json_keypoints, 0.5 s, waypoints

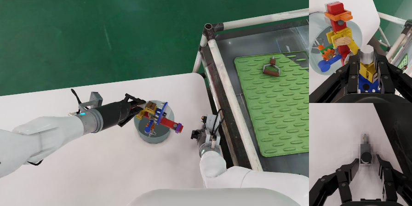R 545 -214 20, 56 -12 -82, -20 -98 1, 30. L 583 49 216, 51 -52 -69, 65 -30 70, 22. Camera 235 -3 1037, 40 1 -92, 2 -100 0
{"right": {"points": [477.9, -199.0, 118.7, 549.8, -189.1, 19.9, 539.6, -238.3, 20.3]}, "left": {"points": [522.1, 111.0, 298.5, 596.2, 42.5, 230.4, 569.4, 55.2, 201.2]}}

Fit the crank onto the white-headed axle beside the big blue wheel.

{"right": {"points": [478.1, -197.3, 117.4, 546.8, -201.9, 18.7, 542.8, -221.5, 18.8]}, "left": {"points": [522.2, 111.0, 298.6, 589.3, 45.9, 222.8, 576.4, 52.0, 208.8]}}
